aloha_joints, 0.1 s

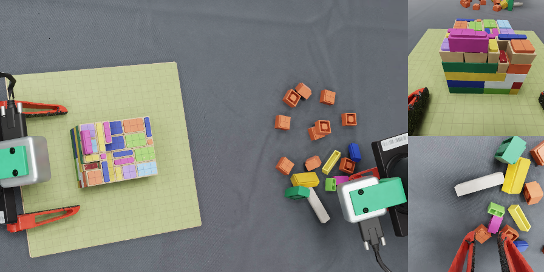R joints 16 119 -50 -22 -78 -32, 315 -303 47, -1 6 -100, 97 23 0, 21. L joints 4 139 -81 -53 17 100, 356 58 9, 10 -93 -34, -99 -11 0, 98. Camera 303 190 704, 10 -39 -91, -5 -92 39
[0.063, 2.428, -1.415, -0.919, 0.296, 1.745, 1.00, 0.284, 2.081, -0.879, -0.386, -1.365, -0.556, 0.21]

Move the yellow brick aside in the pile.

[0.074, 2.429, -1.421, -0.901, 0.291, 1.735, 1.00, 0.272, 2.084, -0.865, -0.405, -1.357, -0.418, 0.21]
